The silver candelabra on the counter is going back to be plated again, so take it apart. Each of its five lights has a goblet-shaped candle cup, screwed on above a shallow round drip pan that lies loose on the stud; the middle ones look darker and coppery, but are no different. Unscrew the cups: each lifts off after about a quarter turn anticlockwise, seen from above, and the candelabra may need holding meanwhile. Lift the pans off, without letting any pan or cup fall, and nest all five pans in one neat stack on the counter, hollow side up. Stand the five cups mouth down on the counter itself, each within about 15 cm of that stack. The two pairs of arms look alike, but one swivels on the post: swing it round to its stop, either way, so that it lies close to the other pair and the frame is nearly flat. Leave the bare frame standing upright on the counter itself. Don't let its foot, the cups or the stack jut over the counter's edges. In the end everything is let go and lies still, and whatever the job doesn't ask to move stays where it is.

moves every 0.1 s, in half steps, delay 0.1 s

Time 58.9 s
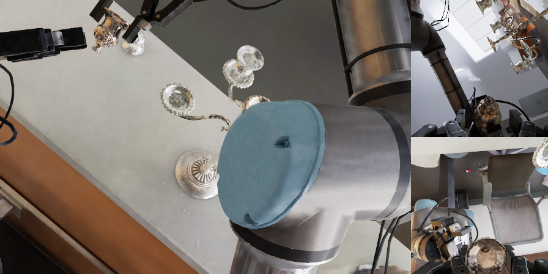C557 R514633355458553426581486444051 L509636352593473524511584554062

L533496509500500500492
L533496509501500502492
L533494509
L532494507501500502495
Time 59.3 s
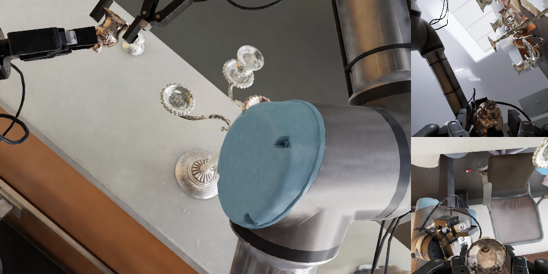C557 R515634355458553426581485444051 L513635353593473524511584554057

L531494508
L528492507
L521494505
L514494503500500500460
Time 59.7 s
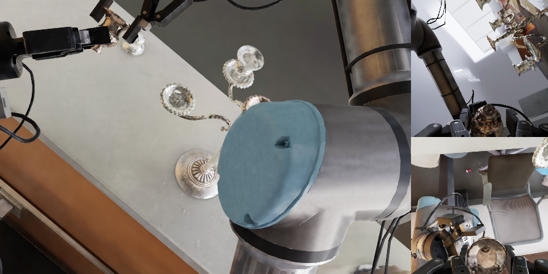C557 R515633355458553426581486444051 L516635354593473524510584554054

L507496502500500500460
L504498501500500500460
hold
L501498502499500498460
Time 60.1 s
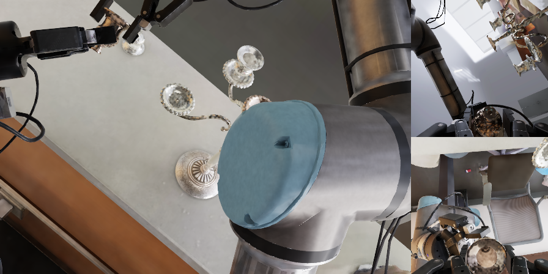C557 R515633355458553426581485444051 L517634354593473524510584554040

L500498500499500498466
L500498500499500498466
L500498500500500500466
hold
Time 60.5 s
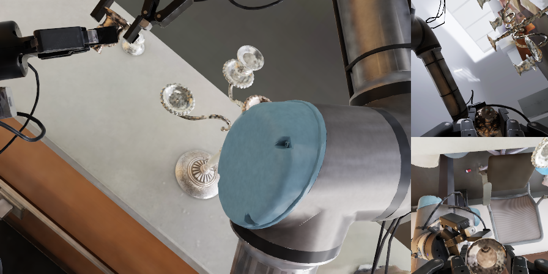C557 R515633355458553426581485444051 L517634354593473524510584554034

hold
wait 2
R499500503500500500518
R498500501500500500518
R498500501500500500518
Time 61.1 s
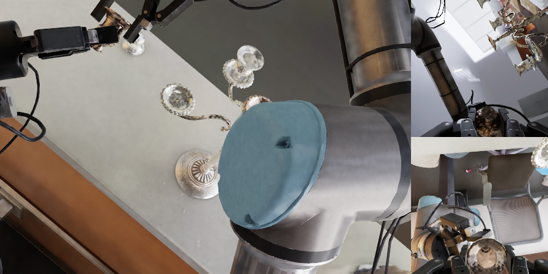C557 R515633355458553426581486444051 L518634354593473524510584554034

R498500501500500500518
R499498504500500500518
R502494506
R503492508
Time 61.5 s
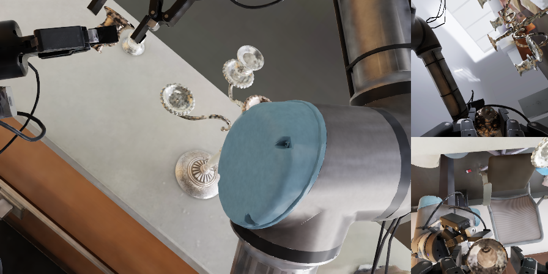C557 R515633355458553426581486444068 L517634354593473524510584554034

R503492509
R505492509
R505492509
R505492507
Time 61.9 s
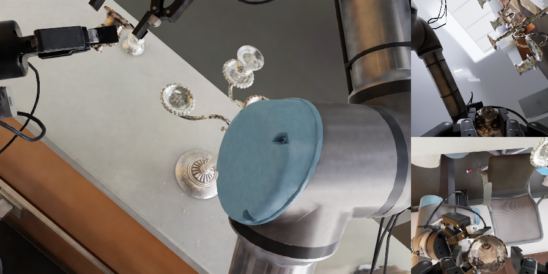C557 R515631356458553427581486444068 L518634354593473524510584554034

R505494507
R504494505
R504496505
R504496505
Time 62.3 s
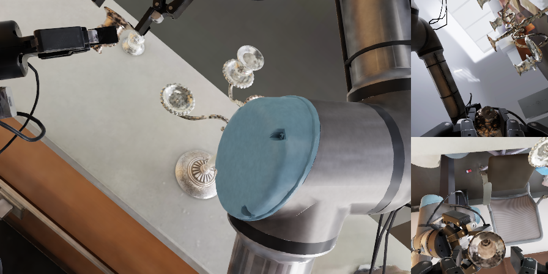C557 R515630357458553427581486444068 L517634354593473524510584554034

R504496505
R504496505
R504496505
R504496505
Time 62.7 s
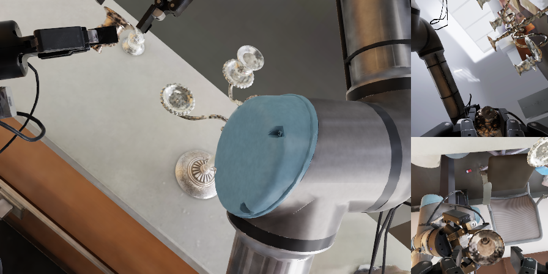C557 R516629358458553427581486444068 L517634354593473524510584554034

R504496505
R504498505
R502498506
R502498506
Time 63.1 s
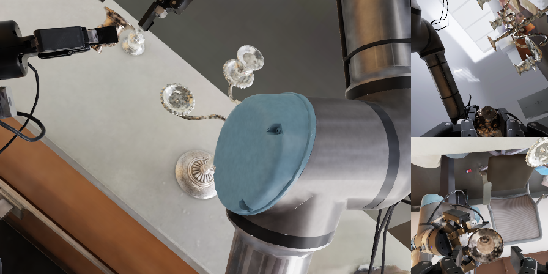C557 R516628358458553427581486444068 L517634354593473524510584554034

hold
hold
hold
hold
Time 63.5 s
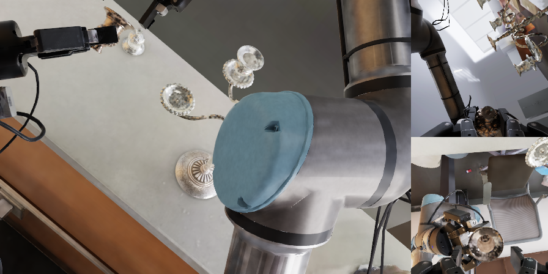C557 R516628359458553427581486444068 L517634354593473524510584554034

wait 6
R502500499
R507504502501502496500
R516508503502506489500
R526512507503510480500
R538514510504514471500
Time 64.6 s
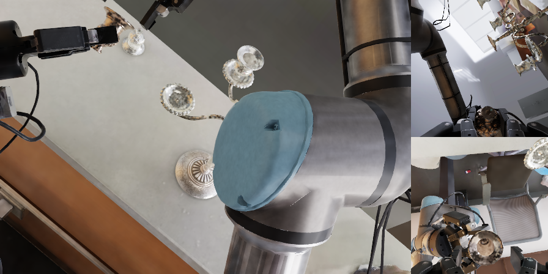C557 R517629359459554427581484443068 L517634354593473524510584554034

R548518514506520464500
R559524517508526457500
R569528520509532450500
R577530523512538445500
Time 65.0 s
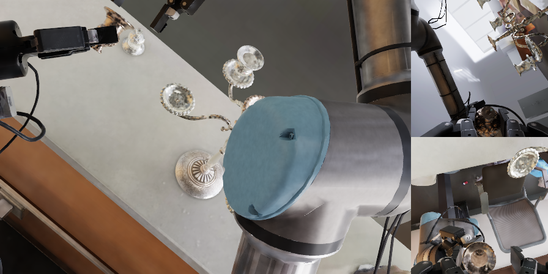C557 R523632361462561431573474437068 L517634354593473524510584554034

R586532526514544439500
R593534528517550436500
R598534530519556436500
R603534531521562435500
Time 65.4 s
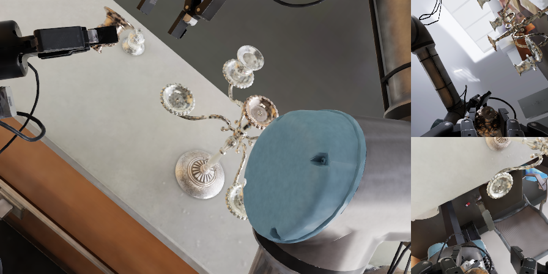C557 R532636364467573440553462424068 L517634354593473524510584554034

R607532531523568436500
R609530530526574437500
R610528528527578439500
R611524525528580443500
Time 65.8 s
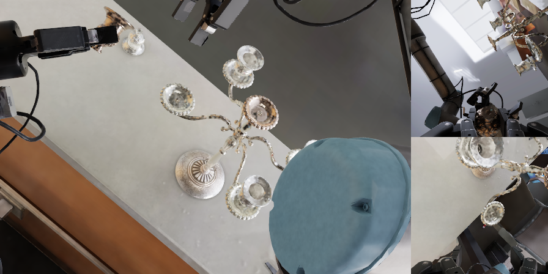C557 R545640368475586456520460411068 L517634354593473524510584554034

R611520523529582447500
R608516520531582450500
R602512518530582455500
R597508514531578461500
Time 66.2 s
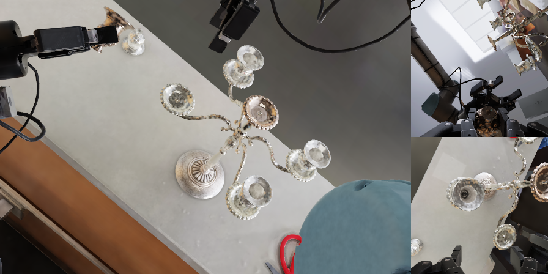C557 R558644371484595474480471406068 L517634354593473524510584554034

R591506509530574466500
R581504507528568473500
R572500504527562475500
R561500503523552481500
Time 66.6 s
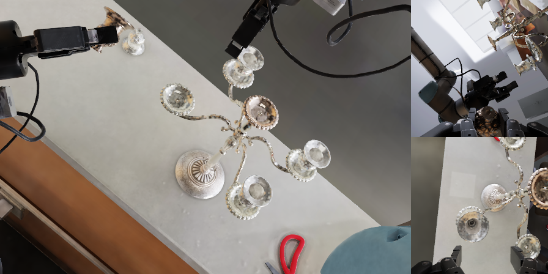C557 R569645372494599489449487415068 L517634354593473524510584554034

R549498501520542486500
R534498500514530491500
R522496501511520494500
R513496500505512496500
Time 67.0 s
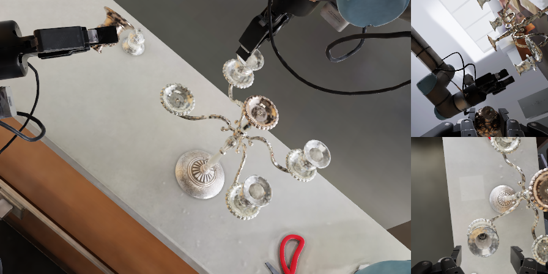C557 R576645373499600498433498426068 L517634354593473524510584554034

R506496500504506499500
R504498499
hold
hold
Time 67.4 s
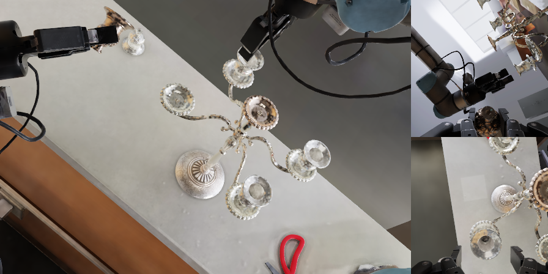C557 R577645373500600500430500428068 L517634354593473524510584554034

hold
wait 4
L503502503497500499490
L509510512492500501490
L518520525482502504490
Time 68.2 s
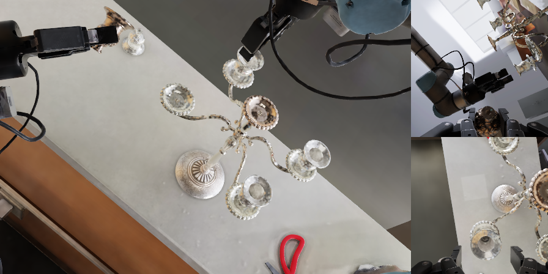C557 R577645373500600500430500428068 L517634354593473524510584554034

L530534542470502511490
L541550560456504514490
L549564576443504519490
L555578591431502521490
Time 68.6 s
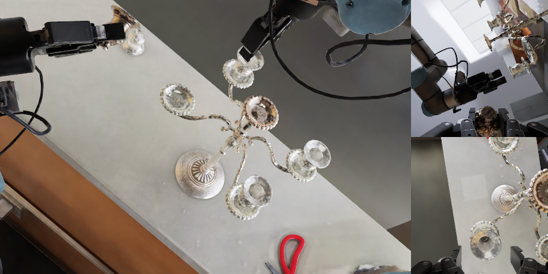C557 R577645372500600500430500428068 L521637359594479525508589544034

L557590605419500523490
L555600616409496525490
L552610624398492524490
L543618629390488525490
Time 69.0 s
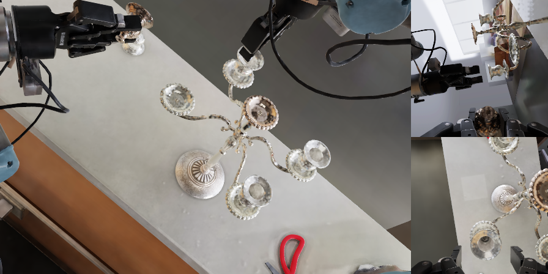C557 R577645373500600500430500428068 L528647370596497529499599513034

L533624631384482526490
L522628630381478524490
L509628629379472523490
L496626623379466523490
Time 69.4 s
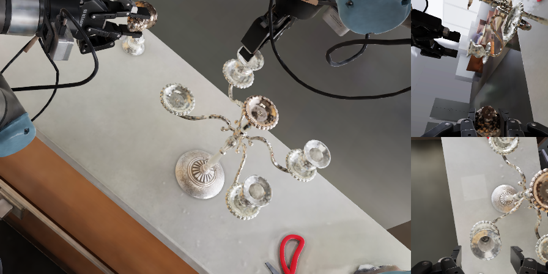C557 R577645373500600500430500428068 L532662386593521530489594466034

L485622616379460523490
L475616605382456522490
L467610595387454522490
L459600585394452520490
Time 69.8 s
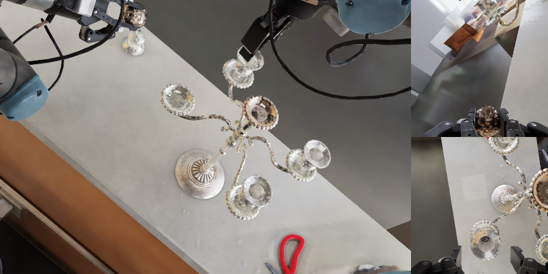C557 R577645373500600500430500428068 L531676400585545527490564424034

L455590574402452519490
L452578562411454518490
L455566551421458516490
L458554541433464514490
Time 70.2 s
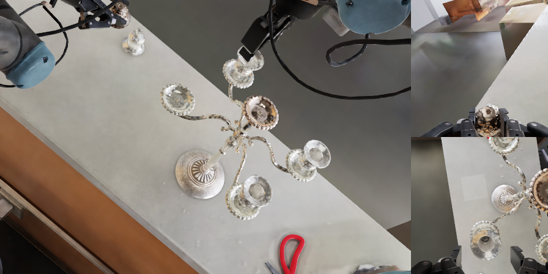C557 R577645373500600500430500428068 L526687410576562520504527404034

L464542530447470511490
L473530520463478509490
L483520513477486506490
L490514508486492503490
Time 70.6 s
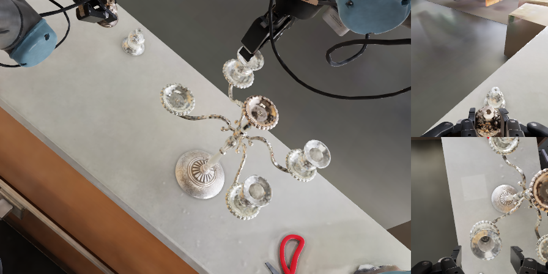C557 R577645373500600500430500428068 L522692414571569514516504401034

L495508504492496503490
L497506503
L499504503
hold
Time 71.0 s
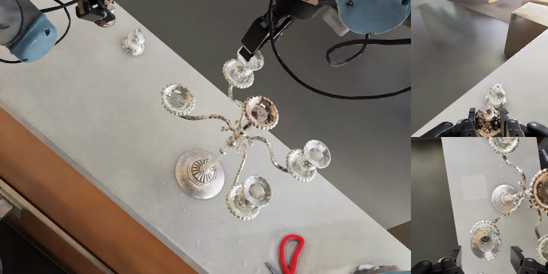C557 R577645373500600500430500428068 L521693414569571513518500402034

hold
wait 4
L499510498
L499520498
L500528500
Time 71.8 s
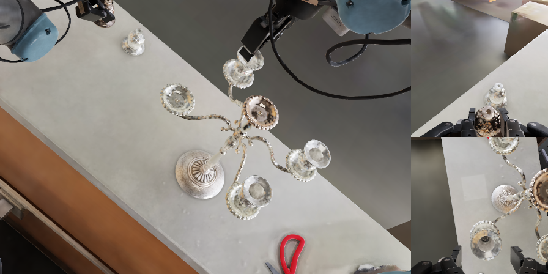C557 R577645373500600500430500428068 L521694415569571513518500402034

L499536498
L499540498
L499542498
L499542498
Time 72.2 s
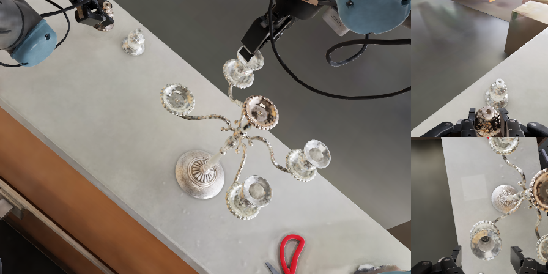C557 R577645373500600500430500428068 L521698415569571513518500402034

L499542498
L499542498
L499544498
L499532498500500500528
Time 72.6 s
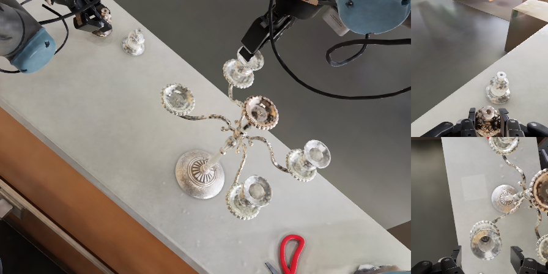C557 R577645373500600500430500428068 L521703415569571513518500402034

L499522498500500500528
L499512498500500500528
L499506498500500500528
L497492499500500500528
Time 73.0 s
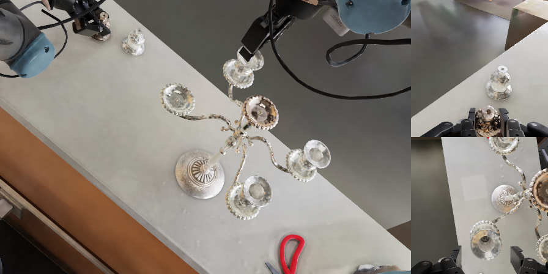C557 R577645373500600500430500428068 L521706415569571513518500402042

L495480498500500500512
L493470498
L491460499
L491456499
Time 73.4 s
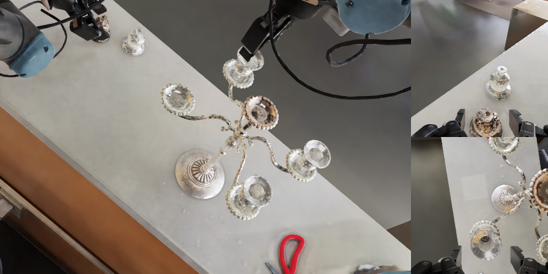C557 R577645373500600500430500428068 L521705415569571513518500402062

L490454497
L490452497
L489452498
L489452498
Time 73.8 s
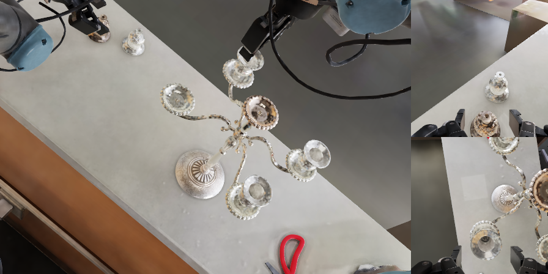C557 R577645373500600500430500428068 L520700414569571513519500402062

L489452498
L491462499
L496472499
L497482499
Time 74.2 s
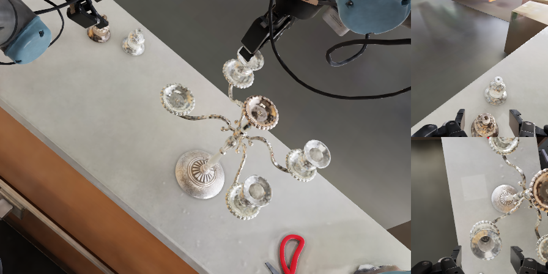C557 R577645373500600500430500428068 L518695414569571513519500402062

L497488499
L500492500
L500494500
L500494500
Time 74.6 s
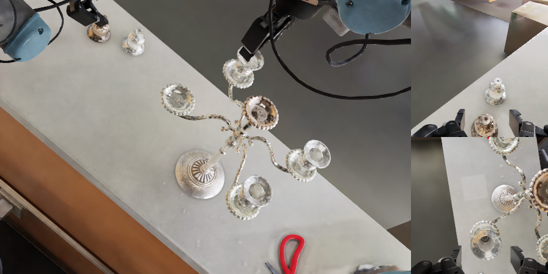C557 R577645373500600500430500428068 L518694414569571513518500402062

L500496500
hold
hold
hold
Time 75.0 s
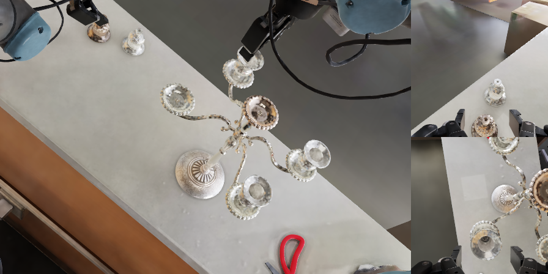C557 R577645373500600500430500428068 L518693414569571513518500402062

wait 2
L509496490501502496500
L535480462499510485500
L569458415499520468500
L600434361498534454500
L617412306495548440500
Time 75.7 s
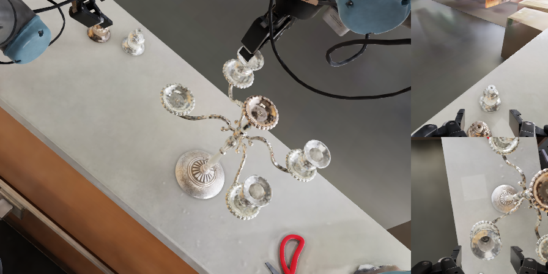C557 R577645373500600500430500428068 L522690410574567510515499401062

L613396263494560432500
L584416303495550446500
L562414290496554448500
L538420290497554452500
